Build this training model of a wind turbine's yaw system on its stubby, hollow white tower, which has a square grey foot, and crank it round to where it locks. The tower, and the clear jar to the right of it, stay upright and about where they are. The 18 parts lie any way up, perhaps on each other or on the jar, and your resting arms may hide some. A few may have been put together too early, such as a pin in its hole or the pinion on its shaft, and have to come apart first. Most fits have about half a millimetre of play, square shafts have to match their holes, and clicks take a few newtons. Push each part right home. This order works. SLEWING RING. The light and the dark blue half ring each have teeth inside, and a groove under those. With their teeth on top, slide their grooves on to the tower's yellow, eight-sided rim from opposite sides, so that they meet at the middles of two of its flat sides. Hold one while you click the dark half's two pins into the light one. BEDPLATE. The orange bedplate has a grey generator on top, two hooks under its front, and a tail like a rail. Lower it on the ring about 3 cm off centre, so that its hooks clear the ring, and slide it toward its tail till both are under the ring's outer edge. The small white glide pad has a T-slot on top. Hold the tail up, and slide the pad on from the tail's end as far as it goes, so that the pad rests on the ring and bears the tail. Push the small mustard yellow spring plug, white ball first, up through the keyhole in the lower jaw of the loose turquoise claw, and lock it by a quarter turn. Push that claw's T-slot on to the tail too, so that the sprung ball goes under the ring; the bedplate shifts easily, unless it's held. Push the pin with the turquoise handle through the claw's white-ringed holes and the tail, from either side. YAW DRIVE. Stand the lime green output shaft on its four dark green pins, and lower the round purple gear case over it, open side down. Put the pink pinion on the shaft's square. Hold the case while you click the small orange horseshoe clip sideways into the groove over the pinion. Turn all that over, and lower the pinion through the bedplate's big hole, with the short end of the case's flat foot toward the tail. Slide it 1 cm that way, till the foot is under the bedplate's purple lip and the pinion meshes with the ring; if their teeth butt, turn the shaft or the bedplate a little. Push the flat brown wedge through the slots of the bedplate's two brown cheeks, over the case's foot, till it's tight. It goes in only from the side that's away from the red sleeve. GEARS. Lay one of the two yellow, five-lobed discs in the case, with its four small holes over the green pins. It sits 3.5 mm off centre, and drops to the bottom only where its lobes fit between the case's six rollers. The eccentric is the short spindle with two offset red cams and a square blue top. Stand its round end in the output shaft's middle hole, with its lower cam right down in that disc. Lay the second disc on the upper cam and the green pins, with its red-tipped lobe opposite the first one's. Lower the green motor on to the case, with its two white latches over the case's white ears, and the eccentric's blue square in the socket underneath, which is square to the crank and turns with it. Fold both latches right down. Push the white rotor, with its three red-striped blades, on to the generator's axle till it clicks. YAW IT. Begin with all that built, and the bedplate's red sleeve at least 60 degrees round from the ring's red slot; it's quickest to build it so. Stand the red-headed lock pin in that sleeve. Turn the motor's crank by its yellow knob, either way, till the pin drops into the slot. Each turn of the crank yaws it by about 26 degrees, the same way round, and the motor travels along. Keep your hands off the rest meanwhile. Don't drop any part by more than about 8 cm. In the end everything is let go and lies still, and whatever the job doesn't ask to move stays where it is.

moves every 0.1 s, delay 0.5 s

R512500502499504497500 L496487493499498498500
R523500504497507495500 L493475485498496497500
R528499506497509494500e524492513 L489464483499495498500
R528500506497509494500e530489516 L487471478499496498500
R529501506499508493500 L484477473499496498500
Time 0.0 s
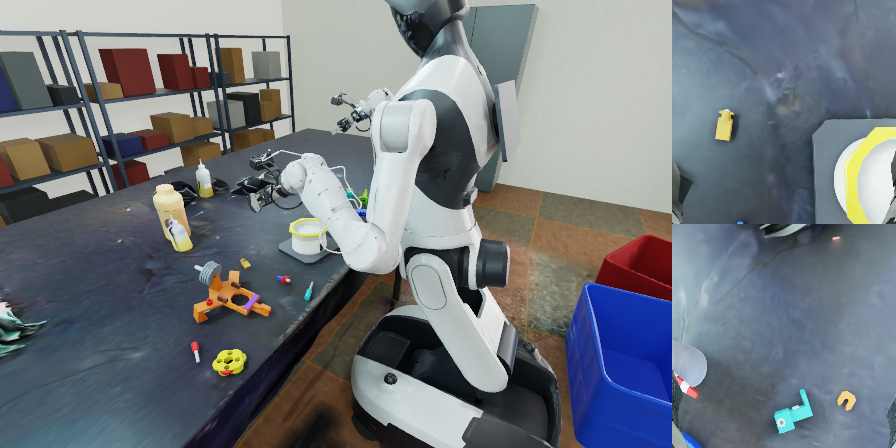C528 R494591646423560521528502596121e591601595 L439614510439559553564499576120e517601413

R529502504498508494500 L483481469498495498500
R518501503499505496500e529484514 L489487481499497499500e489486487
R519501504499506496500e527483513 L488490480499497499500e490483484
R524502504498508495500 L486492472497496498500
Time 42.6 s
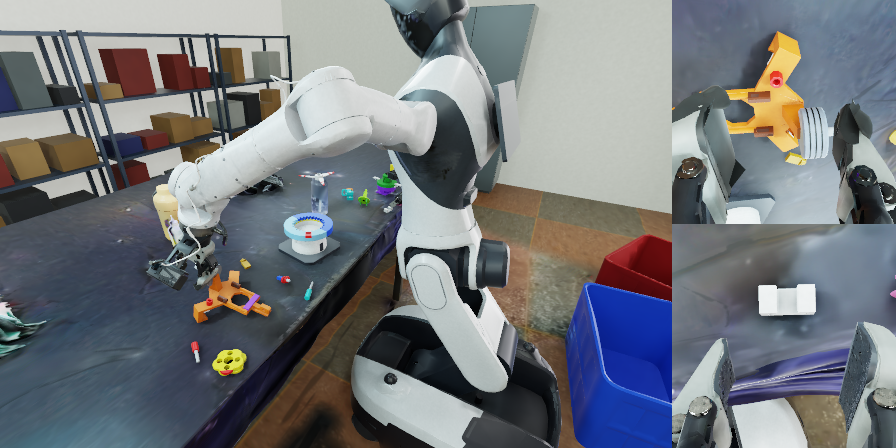C528 R562658596450572549569499572064e610558621 L413624417473596511409471530056e496525390

L495501525506501499500
L495501518503501499500
L497504517
L497504518502501499500
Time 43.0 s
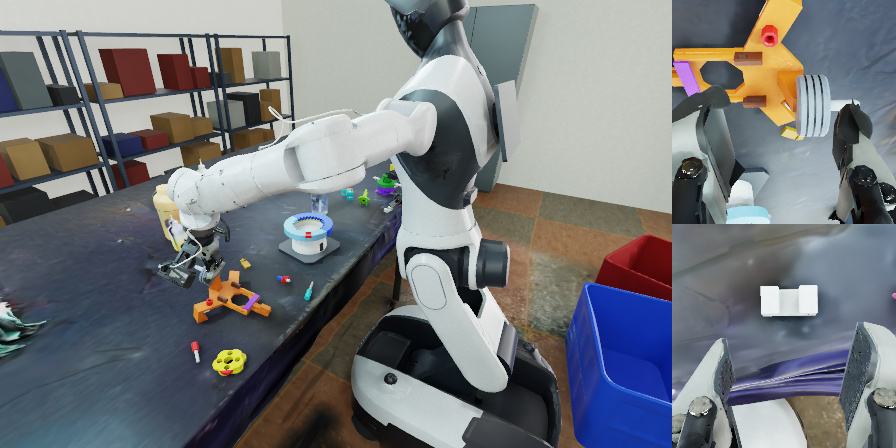C528 R562658596450572549569499572064e611558621 L413629431481596521407476528056e494540389

L497503514503501499500
L498502511
L498502508501501500500
L499502509
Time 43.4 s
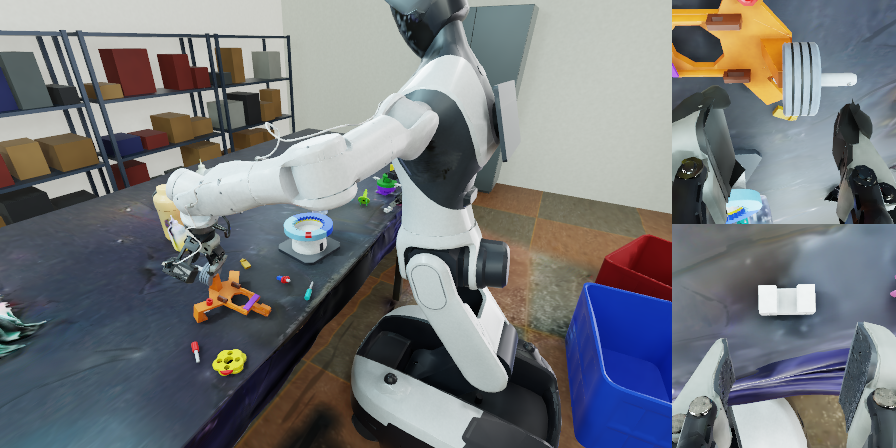C528 R562658596450572549569499572064e612558621 L412630440484595528407476528056e492548392

L499503508501501499500
Re506501499 L499502508
Re506501499 L499502506
L499501504
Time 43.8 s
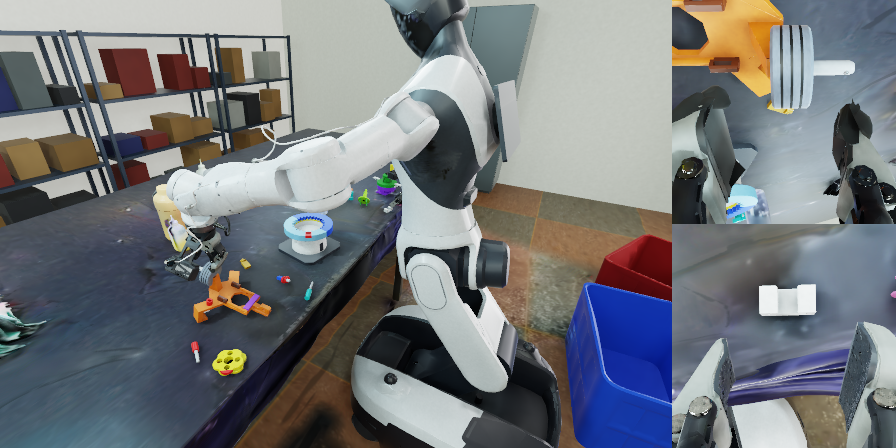C528 R562658596450572549569499572064e612559621 L411631445485594530407476529056e489550394

L500501502
hold
hold
hold
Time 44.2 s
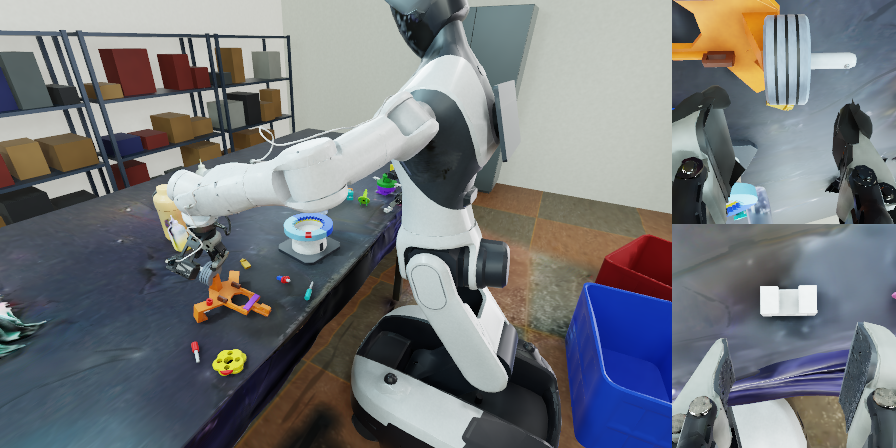C528 R562658596450572549569499572064e613559621 L410632448486594531407477530056e488550395

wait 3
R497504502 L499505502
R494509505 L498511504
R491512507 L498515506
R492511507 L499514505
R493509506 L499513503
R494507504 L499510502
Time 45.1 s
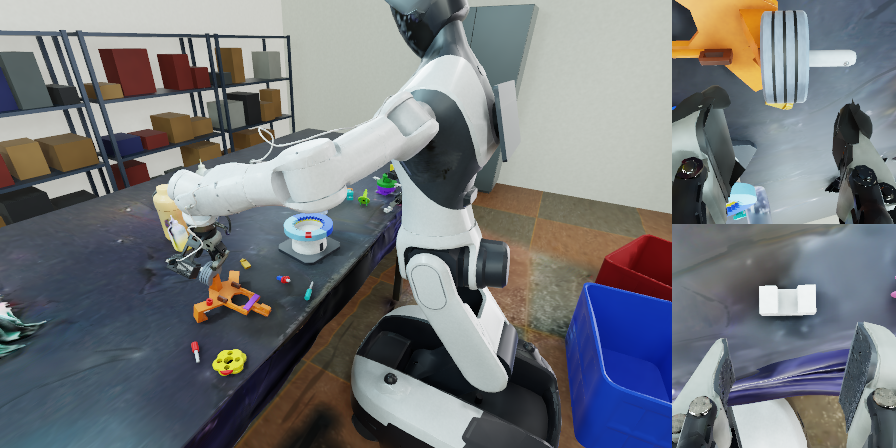C528 R562658596450572549569499572064e613559620 L410632449486594532407477530056e488551396

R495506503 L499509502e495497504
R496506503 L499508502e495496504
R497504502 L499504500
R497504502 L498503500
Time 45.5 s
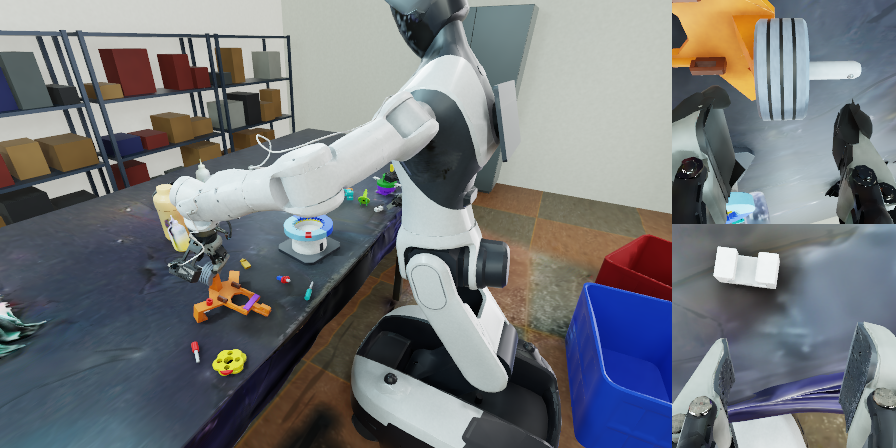C528 R559663599450571549569499572064e610560621 L409637451486594532407476530056e486554398

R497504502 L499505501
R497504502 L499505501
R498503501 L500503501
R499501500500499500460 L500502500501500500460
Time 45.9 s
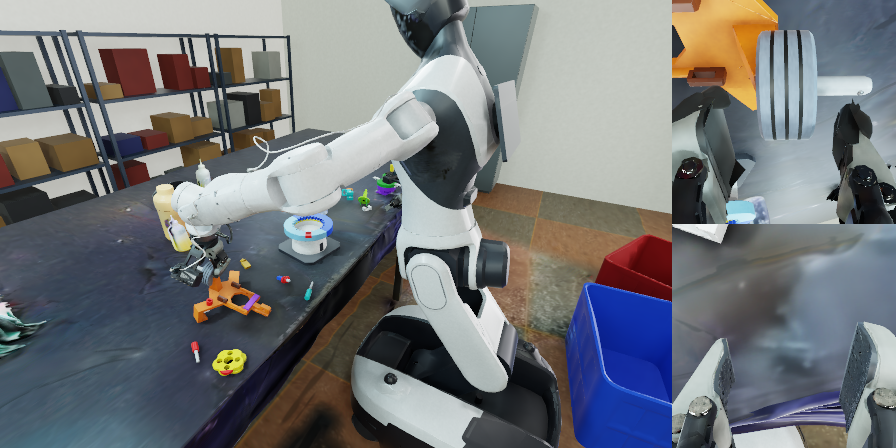C528 R558665601450571549569499572064e608561621 L409641452487594532407477530056e485554399

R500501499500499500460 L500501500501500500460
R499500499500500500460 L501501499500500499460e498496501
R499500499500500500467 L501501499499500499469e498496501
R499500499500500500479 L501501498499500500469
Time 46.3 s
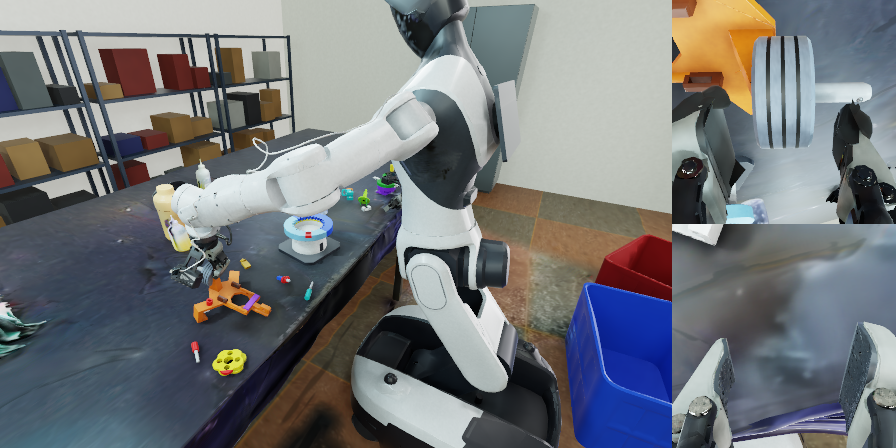C528 R557666602450571549569499572064e607562621 L409642452486594532407477530056e484555400

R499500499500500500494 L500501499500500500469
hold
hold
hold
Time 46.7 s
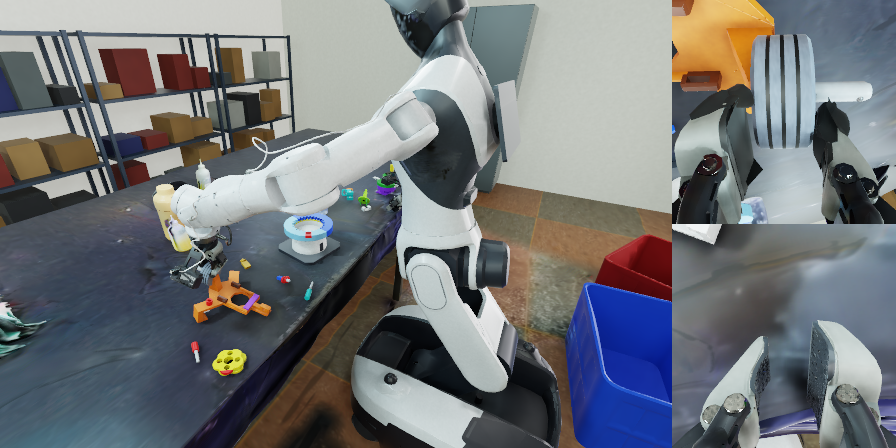C528 R557667602450571549569499573014e606562621 L408642453487594533407477529032e484554400

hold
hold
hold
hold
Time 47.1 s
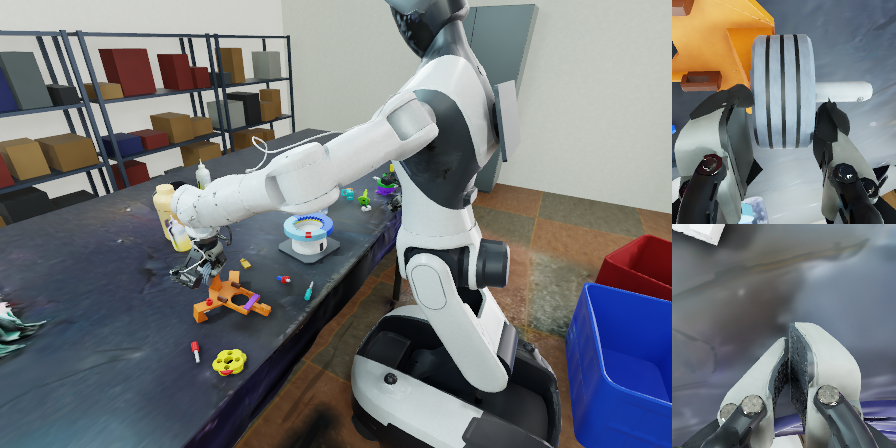C528 R556667602450571549569499573000e606562621 L408642453487594533407476529032e484554400

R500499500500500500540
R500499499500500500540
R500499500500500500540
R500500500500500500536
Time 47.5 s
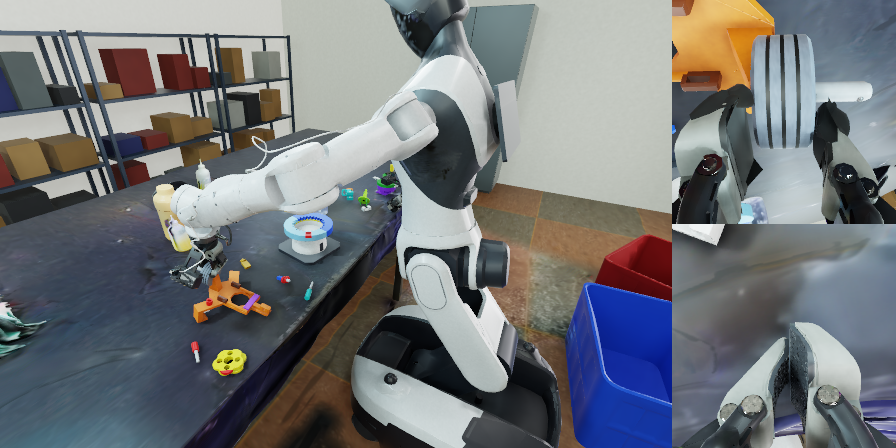C528 R556667602450571549569499573000e606562621 L408642453487594533407477529033e484554401

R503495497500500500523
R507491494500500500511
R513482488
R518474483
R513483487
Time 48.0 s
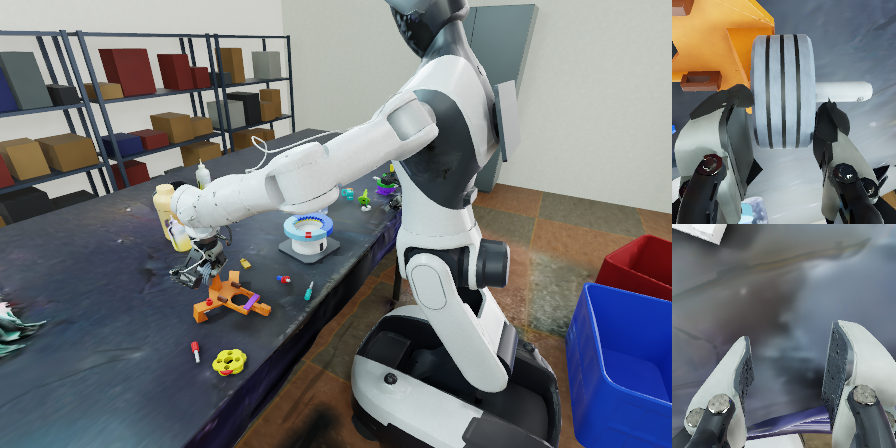C528 R556666601450571549569499573047e606562621 L408642453487594533407477529033e484554401

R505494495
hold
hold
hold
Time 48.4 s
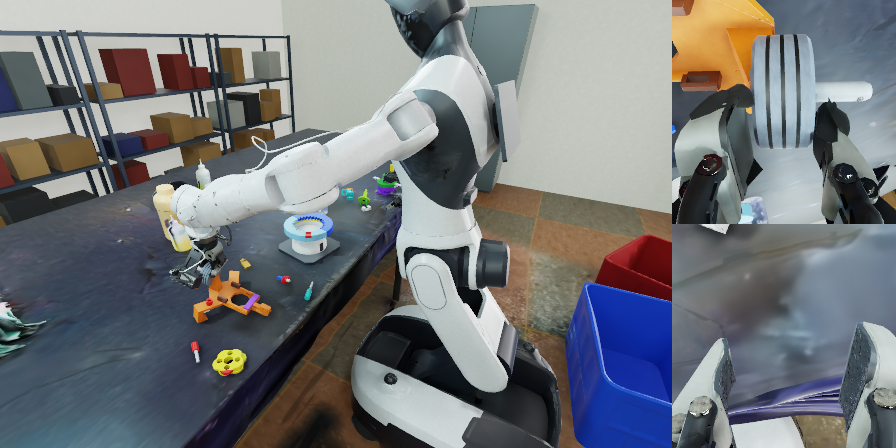C528 R560661598450571549568498573063e610560621 L408642453487594533407477529033e484554401

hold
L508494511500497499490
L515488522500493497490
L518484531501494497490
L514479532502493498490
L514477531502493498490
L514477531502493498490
